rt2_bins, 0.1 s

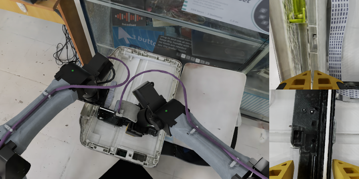R 252 -44 126, 8 50 -86, 96 -26 -6, 44. L 340 78 139, 17 -4 -98, -33 -94 -1, 0. Camera 55 -46 866, 40 -2 -92, -1 -100 1

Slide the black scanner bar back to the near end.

0 125 129 128 129 129 129 136 128 128 128 128 128 128 255
